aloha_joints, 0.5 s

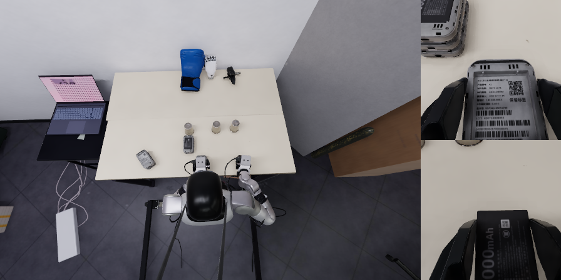R joints 18 -42 3 -48 61 35 -46, 231 -213 57, 81 -14 -57, -17 -99 0, 48. L joints -9 11 -46 -34 -47 43 76, 238 28 40, 81 -1 -59, -1 -100 0, 63. Camera 0 -15 1006, 35 -2 -94, -6 -100 0
[-0.158, 0.186, -0.809, -0.599, -0.825, 0.746, 1.320, 0.77, 0.314, -0.727, 0.051, -0.845, 1.066, 0.618, -0.795, 0.59]

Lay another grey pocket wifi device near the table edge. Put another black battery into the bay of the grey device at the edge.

[-0.275, 0.115, -0.894, -0.376, -0.809, 0.597, 1.320, 0.63, 0.315, -0.728, 0.052, -0.845, 1.067, 0.617, -0.796, 0.46]
